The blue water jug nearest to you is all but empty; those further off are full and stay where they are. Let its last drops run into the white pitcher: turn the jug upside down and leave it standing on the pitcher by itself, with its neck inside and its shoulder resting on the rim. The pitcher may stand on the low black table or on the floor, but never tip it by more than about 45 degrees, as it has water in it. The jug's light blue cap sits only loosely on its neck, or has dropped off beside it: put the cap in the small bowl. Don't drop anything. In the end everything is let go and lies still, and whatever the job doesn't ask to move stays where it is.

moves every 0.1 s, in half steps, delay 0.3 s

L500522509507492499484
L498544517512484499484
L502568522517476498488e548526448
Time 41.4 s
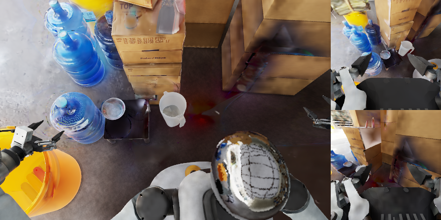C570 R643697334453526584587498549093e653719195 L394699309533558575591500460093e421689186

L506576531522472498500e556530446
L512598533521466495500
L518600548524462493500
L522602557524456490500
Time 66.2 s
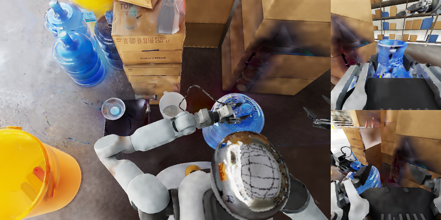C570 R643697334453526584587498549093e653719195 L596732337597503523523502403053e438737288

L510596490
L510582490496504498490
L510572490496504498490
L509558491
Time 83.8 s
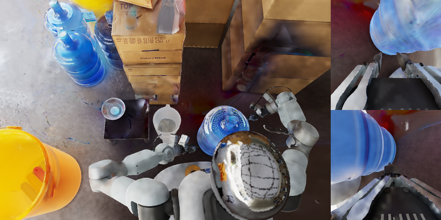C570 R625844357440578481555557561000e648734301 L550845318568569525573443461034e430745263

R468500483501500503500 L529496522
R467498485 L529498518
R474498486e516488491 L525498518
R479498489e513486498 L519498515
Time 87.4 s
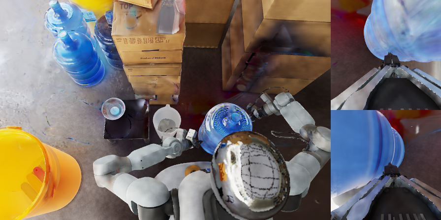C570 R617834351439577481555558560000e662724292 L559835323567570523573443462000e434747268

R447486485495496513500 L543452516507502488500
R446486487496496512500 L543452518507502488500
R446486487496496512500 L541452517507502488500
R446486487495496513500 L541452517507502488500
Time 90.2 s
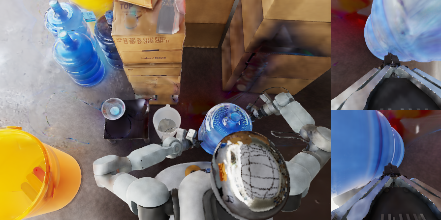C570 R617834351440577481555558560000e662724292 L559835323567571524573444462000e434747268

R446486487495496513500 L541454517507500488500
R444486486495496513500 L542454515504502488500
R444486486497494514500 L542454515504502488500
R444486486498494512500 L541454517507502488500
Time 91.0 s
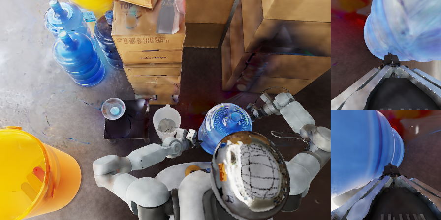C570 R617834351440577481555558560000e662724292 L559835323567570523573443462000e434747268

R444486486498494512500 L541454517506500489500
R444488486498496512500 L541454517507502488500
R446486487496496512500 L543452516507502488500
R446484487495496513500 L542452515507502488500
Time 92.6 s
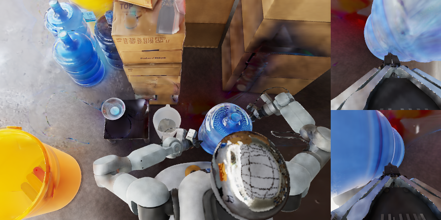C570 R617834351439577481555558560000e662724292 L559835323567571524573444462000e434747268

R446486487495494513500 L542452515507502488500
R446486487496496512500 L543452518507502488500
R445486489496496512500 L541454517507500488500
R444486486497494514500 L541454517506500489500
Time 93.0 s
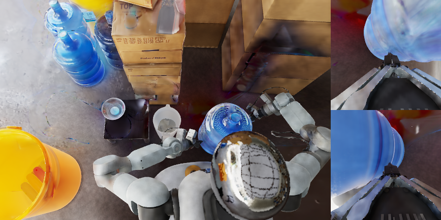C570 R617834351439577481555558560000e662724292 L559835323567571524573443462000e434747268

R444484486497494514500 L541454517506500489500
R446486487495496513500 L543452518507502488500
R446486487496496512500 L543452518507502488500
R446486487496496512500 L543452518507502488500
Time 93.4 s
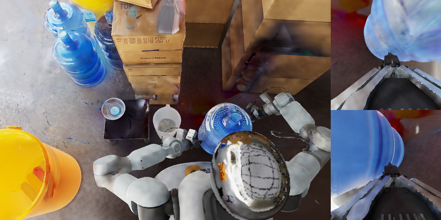C570 R617834351439577481555558561000e662724292 L559835323567571524573444462000e434747268

R446486487497496514500 L541452517507502488500
R447486485497494514500 L541452517507502488500
R447486485495494513500 L541452517507500488500
R446484487495496513500 L541454517506500489500
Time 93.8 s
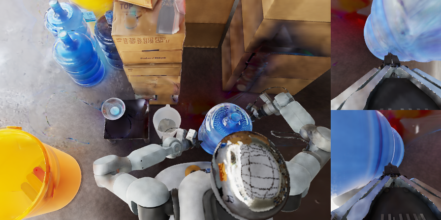C570 R617834351440577481555558560000e662724292 L559835323567571524573444462000e434747268

R446486487496496512500 L541454517506500489500
R444486486496496512500 L541454517507502488500
R446486487498494512500 L543452518507502488500
R446486487497494514500 L541454517507502488500
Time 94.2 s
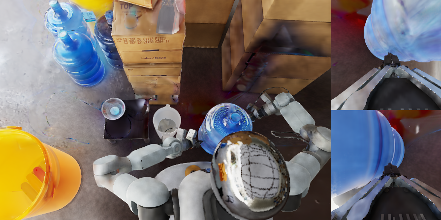C570 R617834351439577481555558560000e662724292 L559835323567571524573444462000e434747268

R441470491501492514500 L538442522514498487500
R437456496507490517500 L538432527521496486500
R429438501513486518500 L538418527526496485500
R425428501517482520500 L541410526529496484500
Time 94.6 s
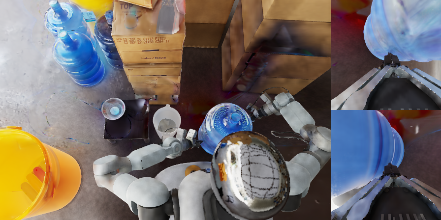C570 R617834352440577481555557561000e663723292 L559834324567570526573444461000e433747267

R419418500520480522500 L538400527536496483500
R414410500523478521500 L541392526542496481500
R411404498525476522500 L538390522542496481500
R408404494526474523500 L534388521543498482500
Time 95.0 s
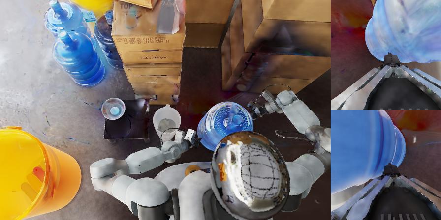C570 R615825355438578486549551571000e666719289 L557828328566564539574450456000e431746264

R408404490527474521500 L531384519545498483500
R410406486528474519500 L529384518544498485500
R410408482528472519500 L526386514546500486500
R410410477528472519500 L522386514545500488500
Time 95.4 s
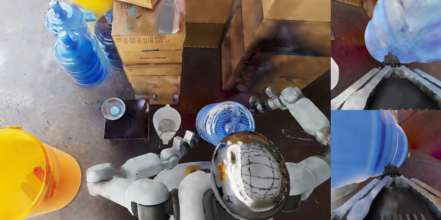C570 R610808360436577498537534586000e672711282 L554817333565548560576464446000e427744258

R411412471529472518500 L518388512544500489500
R413414467530472516500 L517386511546500490500
R411420462528472515500 L511388508547502493500
R412426458529470513500 L508394506546502495500
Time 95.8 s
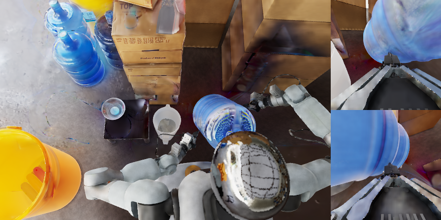C570 R604791364432573508525512596000e676704276 L549806335562530573578481441000e425743254

R409430454529470513500 L501398507545500497500
R409434449529470513500e506488476 L498400504542500497500
R406438446529470513500e505490478 L491402504543498500500
R407440444529472513500 L486402504545498501500
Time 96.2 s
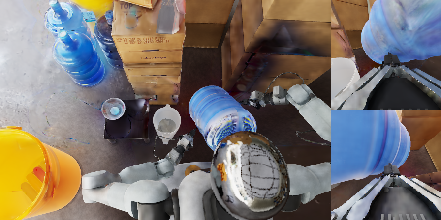C570 R598777365429568517514490598000e679698271 L545796336560514579580498440000e424742251

R405444440529470513500 L482408500541498504500
R402448437527470512500 L478412495540498505500
R401450434527472512500 L475414491539496507500
R401452431530470511500 L472416489538496509500
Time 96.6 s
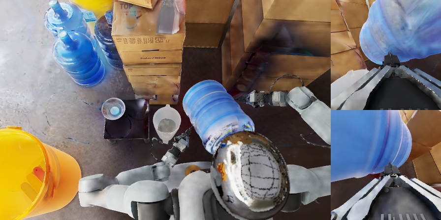C570 R588763364424559525501462593000e681693266 L535785335556496583581523447000e421739247

R422474438515476510500 L494436494526500502500
R422470438515478510500 L493436492526500502500
R414458436526476511500 L481422485536500510500
R400450424531472514500 L465422486537496515500
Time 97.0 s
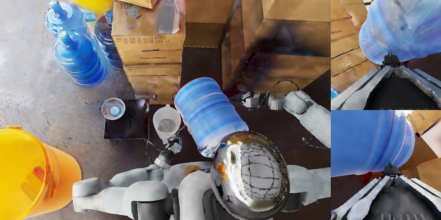C570 R578755360419552528493444582000e681689263 L525778334552486584581540457000e417735243

R405454423529472513500 L465422488537496515500
R410456423529474513500 L469422486537498515500
R412456424529476513500 L467422485539498516500
R413458420526476514500 L468426488538498518500
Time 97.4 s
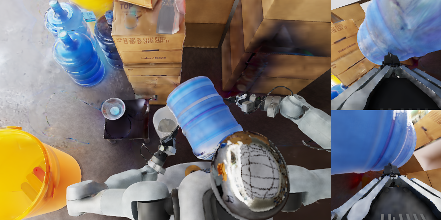C570 R568746357415541532488425565000e681687262 L515770330551475582575559471000e414729240

R416460419526476514500 L467430489535498519500
R421462422526478514500 L468428492534500521500e484462483
R423464427526478516500 L470428493534500521500e486462484
R425468433526480516500 L471428498536498521500
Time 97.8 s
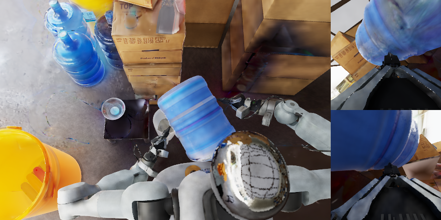C570 R558737352410529534488410543000e682687262 L504760327553466577564576489000e410720238

R428470439526480516500 L475430500535498523500
R434470445526482516500 L477428506533500524500
R438470451526484516500 L477426508533502524500
R443474458526484516500e489568517 L481424510535500523500
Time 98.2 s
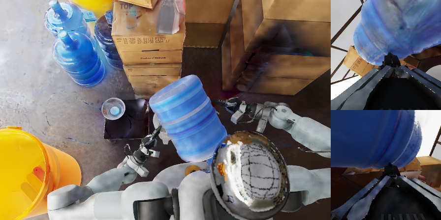C570 R550731349407516533491403522000e681690263 L494753327557462573550586506000e407712235

R446474465525486518500e484576517 L482424513534500525500
R451474474525488518500 L485420515533502524500
R453474477527490517500 L487420516533502524500
R457474482527492517500 L492422516533502524500
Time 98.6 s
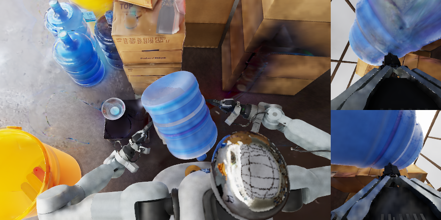C570 R542725347405499530501400497000e679701267 L483744330564462567527593526000e404700234

R458474485527492517500 L493426517533502524500
R462476487528492515500 L496428516534502525500
R465476488528494515500 L500432513533502524500
R474484484517494511500 L512450504523504512500
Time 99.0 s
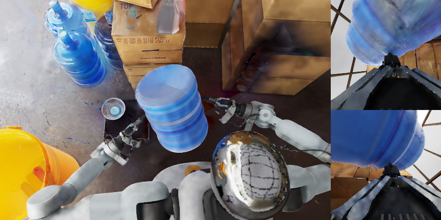C570 R537720349405483527510404475000e676713270 L475732335569464563507590544000e403691233

R474486484513496509500 L513456500519506510500
R474484486519496510500 L513458500522506514500
R473484483517494511500 L510454503523504512500
R474488484513494509500 L513462500518504509500
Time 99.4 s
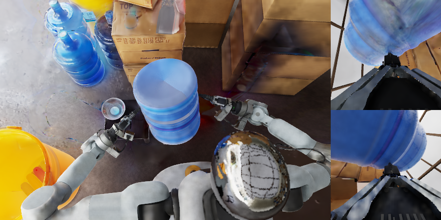C570 R535717351407473524516409461000e672721273 L472726338573465559494583555000e403687232

R477490483512496507500 L517466498516504508500
R478490482511496506500e480532503 L518466496514504508500
R479492480508494506500e481530501 L522472493512506504500
R480490478504494505500 L523478492508506502500
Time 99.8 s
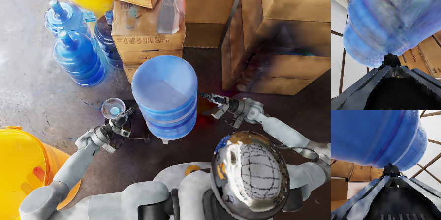C570 R533715352409465521520416449000e668727276 L469720341575467557484575565000e403685231

R480492478504494502500 L523480492508506502500
R479490480507494504500 L524476490510506503500
R481486481508494506500 L523474492512506504500
R481488481506496506500 L523476492510508503500
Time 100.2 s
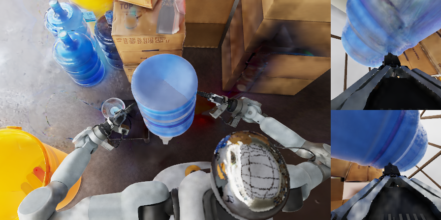C570 R532715353409463520521418446000e666730276 L468719342576467557481572567000e403684231

R482490479504496505500 L524478490508508502500
R483492477503494504500 L524482488507506499500
R483494477502494501500 L527486487505506498500
R483494477500494500500 L527486487504508497500
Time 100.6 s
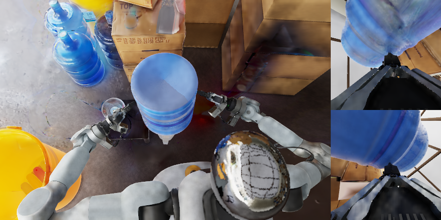C570 R531714353410460519523421443000e664732277 L468717343577468556478568570000e403684230

R483494477501494503500 L527486487504508497500
R484492475501494503500 L530486486504508497500
R483494477501494503500 L530486486504508497500
R483494477500494500500 L528486485504508497500
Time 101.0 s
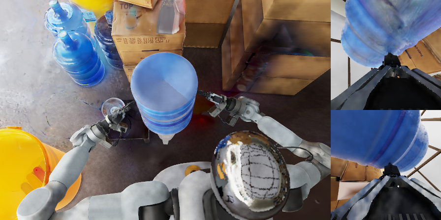C570 R531714353410460519523422442000e664732277 L467716343577468556477567570000e403684230

R484494475500494500500 L528486485504508497500
R484492475501492503500 L530486486504508497500
R483490473501492503500 L530486486504508497500
R484492475501494503500 L530486486504508497500
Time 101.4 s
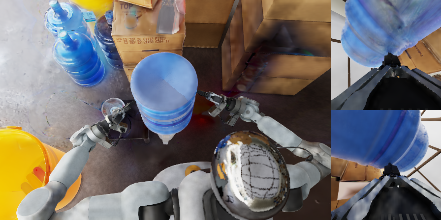C570 R531714354410460519522422442000e664733277 L467716343576468556477567570000e403684230

R484494475502494501500 L528486485505508496500
R484494475502494501500 L528484485505508496500
R484508478501494503500 L527500487504508497500
R486520479501494503500 L526514489504508497500
R486538484 L527528492503506499500
R488546484501496503500 L529534493504506500500
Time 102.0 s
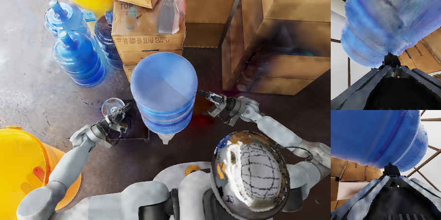C570 R531714354410460518523422442000e664733277 L467717343576468556477567570000e403684231

R488554489502496505500 L530542495504506500500
R489560492502494505500 L530546498504506502500
R488564493502496505500 L532548499505504503500
R488566493502496505500 L531548501505504503500
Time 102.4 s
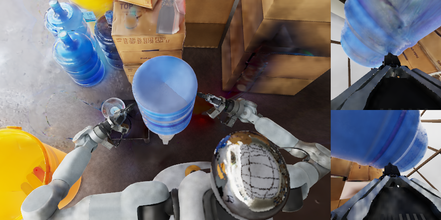C570 R532724354411458518524424440000e661737277 L468726344577469556475566571000e403691233

R487566491500496504500 L530552498504506500500
R483568489e461542497 L530552495504506500500
R482562486500494504500e461540497 L529552493503506499500
R481556485500494504500 L528550490502506496500
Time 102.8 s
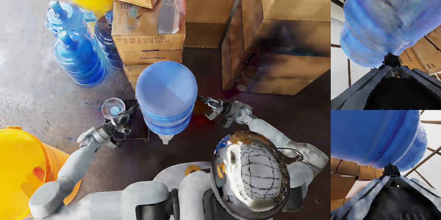C570 R533737357412455517526425439000e655743278 L469737346577471556472564572000e404699236

R479548484 L527544487502506496500
R477542483 L527540487502508496500
R476530481 L527528487502508496500
R478526482499496502500 L527522487502506496500
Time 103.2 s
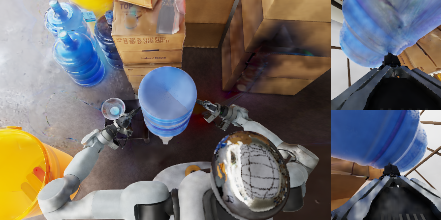C570 R533749357412455517527425439000e651748278 L470748347577471557471564571000e405707239

R477516479 L527514487502508496500
R478510477499494502500 L529510488502508496500
R477504479500494500500 L528504490501506498500
R477502479500494500500 L526502489501506498500
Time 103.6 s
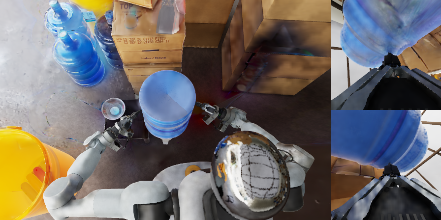C570 R533756357412455518526425439000e648750278 L470755346577471557471564571000e406711240

R477502479500494500500 L526502489501506498500e505514496
R477502479500494500500 L528502490499506497500
R477502479 L528502490499506497500
R477502479 L528502490499506497500
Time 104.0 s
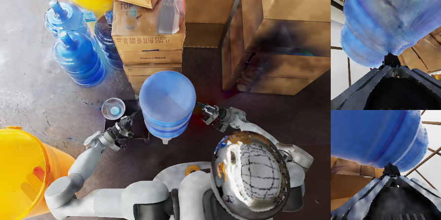C570 R533756357413455518526425439000e647750278 L470755346577471556471563572000e407713241

R477502479 L528502490499506497500
R477502479 L529502488499506497500
R480500483 L525500491501506498500
R483498484 L521500491
R488496489499496502500 L514500494500504500500
R495496493501498503500 L511498497
R501494498 L504498497500502500500
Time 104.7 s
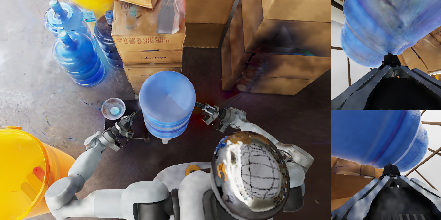C570 R533756357412455517526425439000e647750278 L470755346577471556471563572000e407713240

R505494503502500501500 L497498501
R518494505 L483498498
R528496506 L472498497
R537498511 L466498496
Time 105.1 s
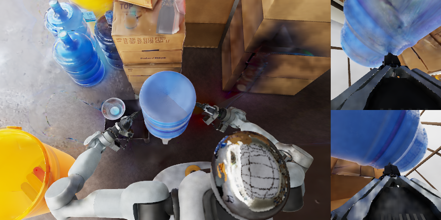C570 R533756357412455516527425439000e647750279 L470755346578471556472564572000e407713240

R537498511 L464496495
R529498509 L472498497
R521496507 L480498499
R512496504 L491498500
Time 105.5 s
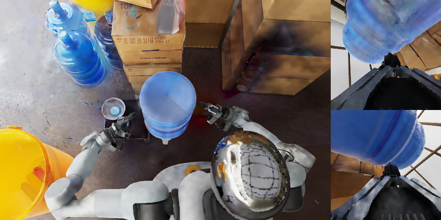C570 R538756357413454516528426439000e649749278 L465755345578471555473564572000e407713240

R507496504 L496498500e503506490
R505496503 Le503506490
R505496503
hold
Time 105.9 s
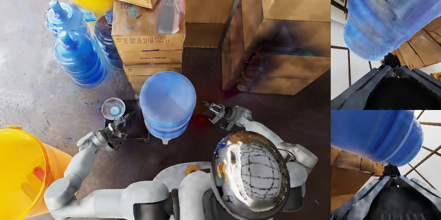C570 R541756358412454516527426439000e650748278 L461755345578471555472563572000e407713239

hold
hold
R518500491499502502540 L496488500500498500540
R534500482499502502540 L489476499500498500540
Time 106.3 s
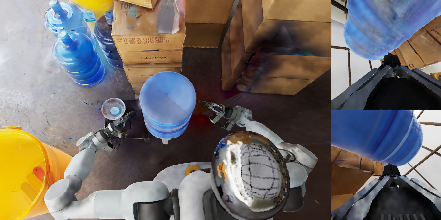C570 R542755358413454516527426439000e651747278 L461755345578471555472563572000e407713238

R548504473498500499540 L486466497502500501540
R552500471500500500540 L486464497500500500540
R551500473500500500540 L488466496501500498540
R544502473500500500539 L488470496501500498540
R536502479500500500525 L491474495500502500525
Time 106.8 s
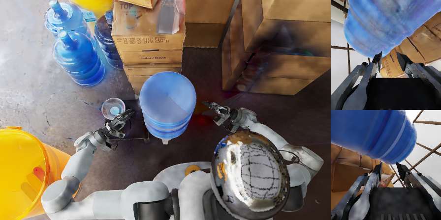C570 R550755355413454517527426439045e655745275 L459751345577471556471563572045e406710237

R530502482500500500512 L490476497502502501511
R516500488 L496484498
R503500495 L500492500
R497498496 L500494500
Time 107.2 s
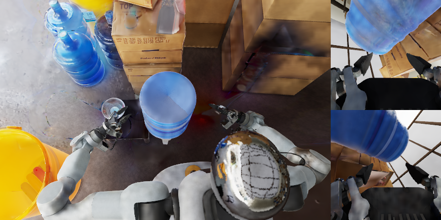C570 R559755351413454517528426439088e660741271 L456746344578471556471563572089e405706236

L500494500
L500494500
L500494500
L500496500
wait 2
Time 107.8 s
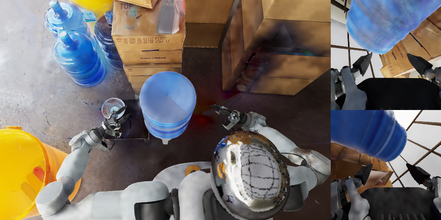C570 R560755350413454517528426439090e661740270 L456745344578471556472563572090e405705236

hold
hold
hold
hold
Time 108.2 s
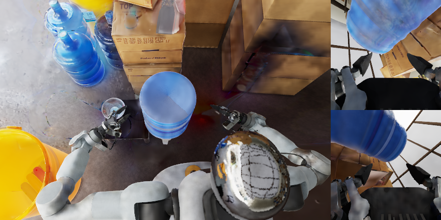C570 R560755349413454517528426439090e661740270 L456744344578471556472563572090e405705236

hold
hold
hold
hold
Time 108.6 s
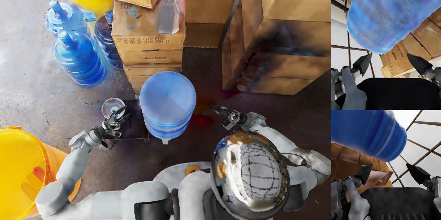C570 R560755349413454517528426439090e661740270 L456744344578471556472563573090e405705236

hold
hold
hold
